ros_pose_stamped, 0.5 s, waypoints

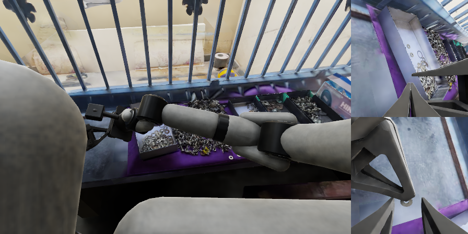R 430 279 90, 22 65 -73, 97 -4 26, 32. L 427 298 89, 69 -62 -37, -20 -66 72, 0. Base. Camera 62 61 549, 69 1 -72, 2 -100 1
right_pose: {position: {x: 0.4299, y: 0.2786, z: 0.0899}, orientation: {x: -0.639, y: -0.675, z: -0.336, w: 0.155}}
right_gripper: {position: 0.0320}
left_pose: {position: {x: 0.4274, y: 0.2979, z: 0.0886}, orientation: {x: 0.825, y: 0.069, z: 0.387, w: 0.407}}
left_gripper: {position: 0.0004}
base: {forward: 0.0000, left: 0.0000, turn_left: 0.000}

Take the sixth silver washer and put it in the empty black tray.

right_pose: {position: {x: 0.4233, y: 0.1606, z: 0.0784}, orientation: {x: -0.666, y: -0.690, z: -0.259, w: 0.114}}
right_gripper: {position: 0.0325}
left_pose: {position: {x: 0.4099, y: 0.3722, z: 0.1147}, orientation: {x: 0.893, y: -0.021, z: 0.335, w: 0.299}}
left_gripper: {position: 0.0000}
